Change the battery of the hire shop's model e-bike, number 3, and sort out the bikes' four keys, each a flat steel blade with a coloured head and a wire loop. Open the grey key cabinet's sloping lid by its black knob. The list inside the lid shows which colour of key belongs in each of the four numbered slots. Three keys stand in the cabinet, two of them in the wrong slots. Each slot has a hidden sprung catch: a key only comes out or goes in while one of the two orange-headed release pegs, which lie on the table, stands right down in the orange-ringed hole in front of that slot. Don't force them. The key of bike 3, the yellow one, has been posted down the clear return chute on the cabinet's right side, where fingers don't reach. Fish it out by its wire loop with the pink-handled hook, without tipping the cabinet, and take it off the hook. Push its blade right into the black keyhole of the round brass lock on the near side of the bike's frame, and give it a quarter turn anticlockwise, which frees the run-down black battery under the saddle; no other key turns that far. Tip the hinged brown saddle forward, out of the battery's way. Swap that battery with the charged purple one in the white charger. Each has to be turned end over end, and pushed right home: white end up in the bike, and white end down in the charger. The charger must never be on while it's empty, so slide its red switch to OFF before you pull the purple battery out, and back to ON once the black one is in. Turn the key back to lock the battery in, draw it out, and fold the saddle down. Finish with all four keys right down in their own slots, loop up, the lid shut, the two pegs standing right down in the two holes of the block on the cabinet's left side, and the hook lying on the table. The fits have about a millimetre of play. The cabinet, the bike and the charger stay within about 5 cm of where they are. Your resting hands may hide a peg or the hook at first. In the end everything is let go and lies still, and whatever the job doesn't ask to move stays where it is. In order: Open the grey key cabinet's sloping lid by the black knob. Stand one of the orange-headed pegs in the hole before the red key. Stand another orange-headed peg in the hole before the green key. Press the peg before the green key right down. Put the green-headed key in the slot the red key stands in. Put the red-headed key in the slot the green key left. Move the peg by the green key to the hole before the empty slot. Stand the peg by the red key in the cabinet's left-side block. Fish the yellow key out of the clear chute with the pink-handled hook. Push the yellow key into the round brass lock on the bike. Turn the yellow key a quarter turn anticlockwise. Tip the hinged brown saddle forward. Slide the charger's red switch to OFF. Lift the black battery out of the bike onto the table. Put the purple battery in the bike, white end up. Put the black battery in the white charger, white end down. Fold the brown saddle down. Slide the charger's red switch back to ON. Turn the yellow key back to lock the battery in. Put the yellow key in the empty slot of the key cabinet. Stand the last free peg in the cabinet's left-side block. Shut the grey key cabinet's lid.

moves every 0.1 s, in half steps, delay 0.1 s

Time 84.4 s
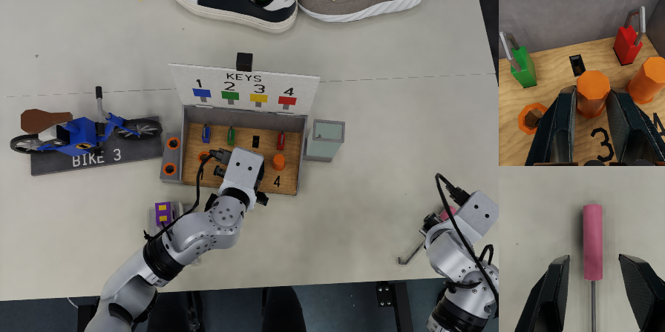C574 R587701280533586538574501432039e565671226 L504698310527554580594502466025e456677250

L502496500
L502494500
L502494500
L502494500
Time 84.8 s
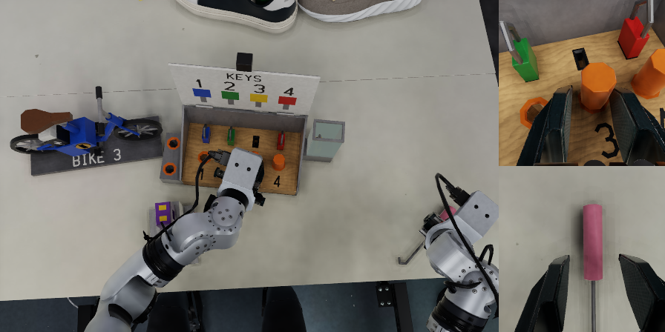C574 R587701280533586538574501432039e565671226 L504699309527555579594502467027e455678249

L491476474
L483458447
L505444444488504503500
L532440462480506507500
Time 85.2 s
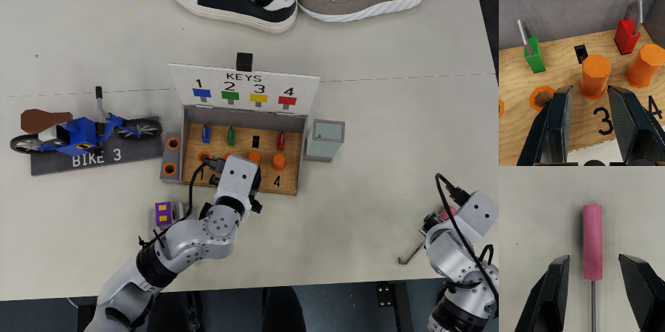C574 R587701280533586538574501432039e565671226 L502694305526555579595501468027e455679248

L543470482478506509515
L526504497480502509515
L518520505486498507508
L518514505490498505500
